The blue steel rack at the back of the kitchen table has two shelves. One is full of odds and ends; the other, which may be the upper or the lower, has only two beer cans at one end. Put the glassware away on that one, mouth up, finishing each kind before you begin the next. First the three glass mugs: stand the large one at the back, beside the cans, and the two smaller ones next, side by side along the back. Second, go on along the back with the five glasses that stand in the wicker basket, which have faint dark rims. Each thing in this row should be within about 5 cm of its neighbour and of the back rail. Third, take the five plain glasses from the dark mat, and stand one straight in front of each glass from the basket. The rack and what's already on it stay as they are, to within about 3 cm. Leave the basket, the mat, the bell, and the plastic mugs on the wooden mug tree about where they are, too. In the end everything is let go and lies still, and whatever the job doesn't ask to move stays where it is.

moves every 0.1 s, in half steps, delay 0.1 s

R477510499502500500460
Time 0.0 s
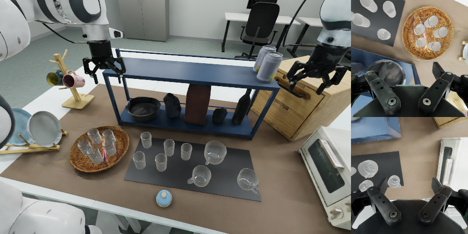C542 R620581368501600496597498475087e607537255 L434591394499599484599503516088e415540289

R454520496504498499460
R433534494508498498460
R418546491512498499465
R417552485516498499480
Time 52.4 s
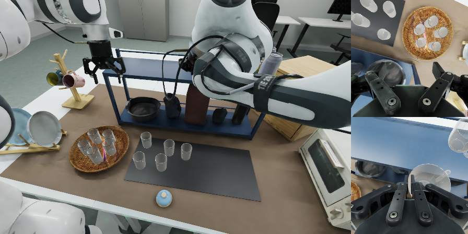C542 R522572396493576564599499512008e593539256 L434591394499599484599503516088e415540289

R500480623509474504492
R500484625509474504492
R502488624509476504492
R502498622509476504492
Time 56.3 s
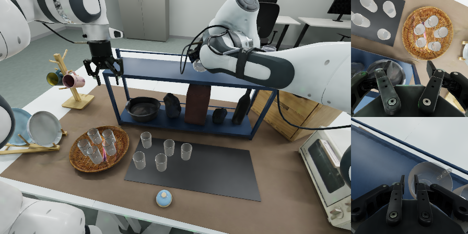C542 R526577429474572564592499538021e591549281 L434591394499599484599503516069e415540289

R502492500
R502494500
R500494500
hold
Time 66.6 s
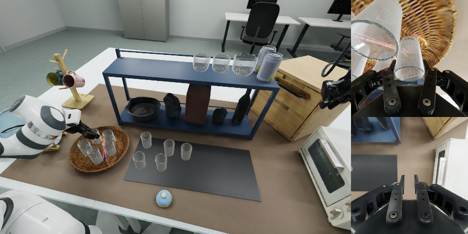C542 R623577346504597526599500485021e605539213 L401661387533587537575500434051e396541267

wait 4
L500484500
L500468500
L500442500
L497420497
L497432495
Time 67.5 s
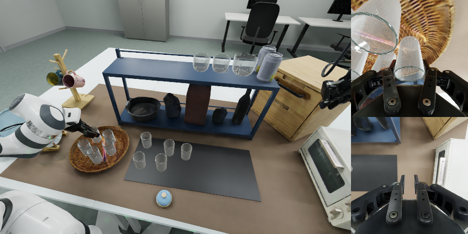C542 R623577346504597526599500485021e605539213 L402656388532587538574502433051e396542264

L496452493
L496476491495496497490
L498490490493498497490
L500496492494498499490
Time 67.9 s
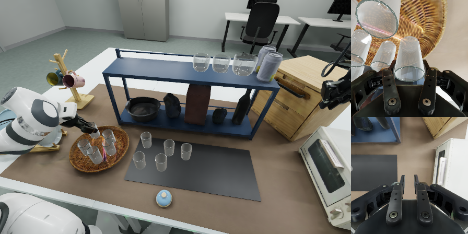C542 R623577346504597526599500485021e605539213 L401651388533586540575502433051e396543259

L500498492494498499490
L499496494
L497494497
L498494498
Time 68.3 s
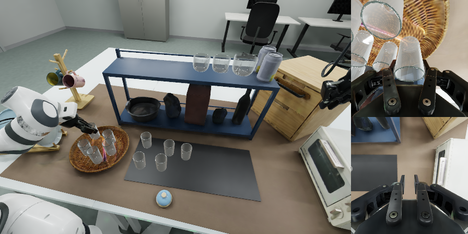C542 R623577346504597526599500485021e605539213 L401651387533587538575501434051e397543259

L498496500
hold
hold
hold
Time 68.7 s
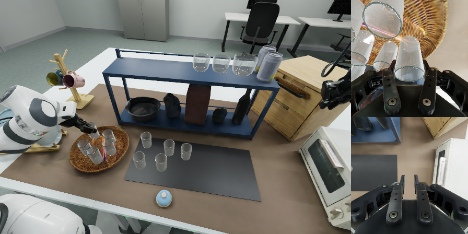C542 R623577346504597526599500485021e605539213 L401650387533587538575500434051e397543258

hold
L506486507498500500490
L510470510497502503490
L519440521
L523416530497502503490
L529390539498504502490
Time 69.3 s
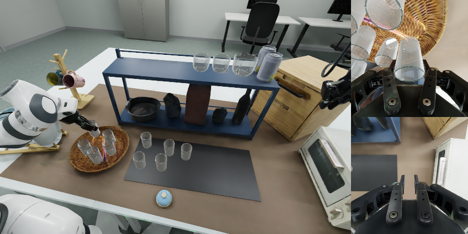C542 R623577346504597526599500485021e605539213 L404644389532588536574500433051e398543257

L530374545
L538370545498504502490
L546372543498504502490
L553386538497504503490
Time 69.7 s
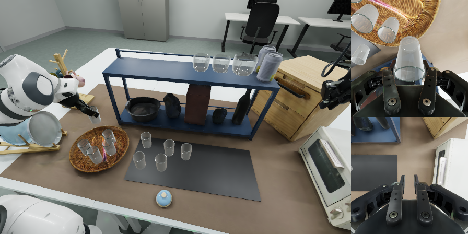C542 R623577346504597526599500485021e605539213 L409624395532588535573501432051e400543256

L560400532496504501490
L563416527
L565426527496504501490
L569434524496506501490
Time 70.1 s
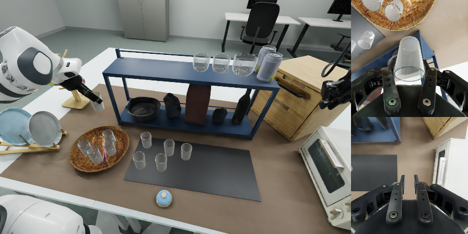C542 R623577346504597526599500485021e605539213 L417609398532588534572501431051e401542256

L573438525497506503490
L575442527
L577444526
L579446526
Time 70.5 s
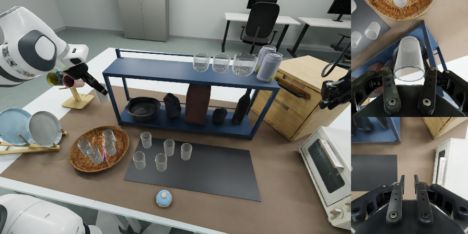C542 R623577346504597526599500485021e605539213 L427598399532589533571501430051e402542257

L581448526496504501490
L583448525496504501490
L583450525496504501490
L585450527497504503490
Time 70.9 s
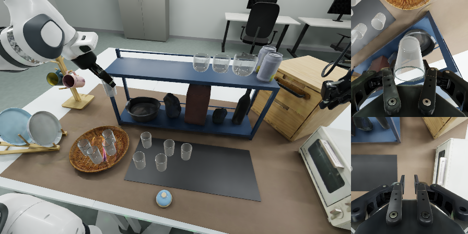C542 R623577346504597526599500485021e605539213 L438589399531589532570501429051e404541259

L587452526497504503490
L590454530
L591456534
L592458538
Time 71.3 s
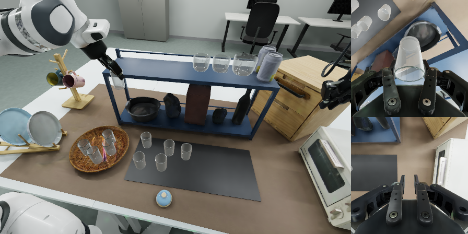C542 R623577346504597526599500485021e605539213 L449581400530590532570501429051e406540263

L592460540496500501490
L595462543
L598464547496498499490
L599468550
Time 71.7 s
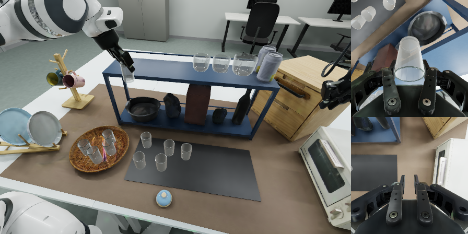C542 R623577346504597526599500485021e605539213 L460573403530590531571501430051e409539268

L600470554498498498490
L600474558500496498490
L601478562500494498490
L602482566500492498490
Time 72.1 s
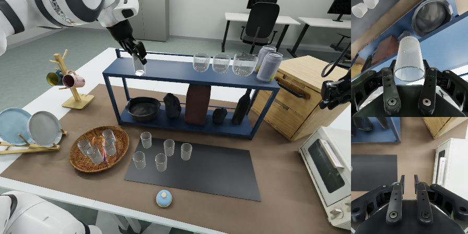C542 R623577346504597526599500485021e605539213 L472568407529590533573501432051e413539276

L602486568500492498490
L603492572500490498490
L602496576502490498490
L603502580501490496490
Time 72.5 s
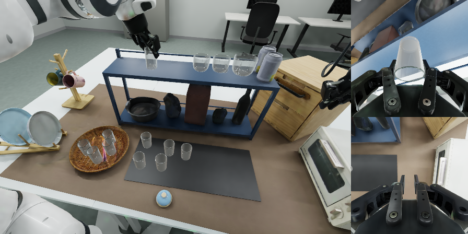C542 R623577346504597526599500485021e605539213 L483565414527589535578501437051e418539285

L602504583501488496490
L602508587503488495490
L605510588505488495490
L607516588505488495490
